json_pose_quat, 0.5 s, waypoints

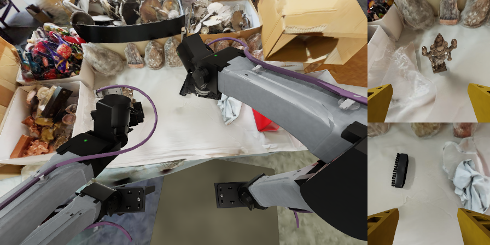R 358 -94 138, 47 -14 -87, -24 -97 3, 71. L 297 202 123, 78 26 -57, 25 -96 -10, 93. Camera 55 -2 568, 38 -3 -93, -4 -100 2
{"right": {"position": [0.358, -0.094, 0.138], "rotation": [0.045, 0.960, -0.115, 0.252], "gripper": 0.071}, "left": {"position": [0.297, 0.202, 0.123], "rotation": [0.103, -0.883, -0.087, -0.450], "gripper": 0.093}}

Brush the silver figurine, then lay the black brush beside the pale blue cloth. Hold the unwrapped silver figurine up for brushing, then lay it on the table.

{"right": {"position": [0.395, -0.027, 0.084], "rotation": [0.063, 0.941, -0.176, 0.283], "gripper": 0.070}, "left": {"position": [0.318, 0.185, 0.083], "rotation": [0.141, -0.791, -0.167, -0.571]}}
